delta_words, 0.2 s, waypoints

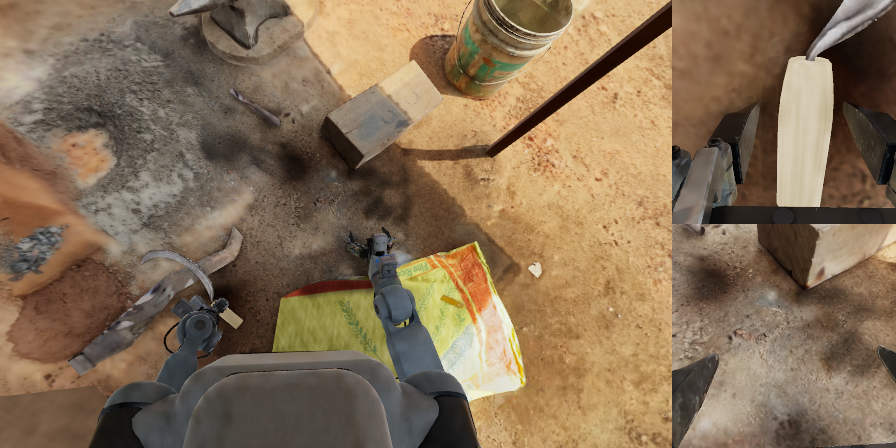R 208 1076 268, -12 58 80, 99 0 14, 101. L -259 1261 25, -3 98 19, 61 -13 78, 55. Camera 1320, 10 96 25, 99 -10 0

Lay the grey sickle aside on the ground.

L right 1 down 5 away 2 tipaway 0 close 5
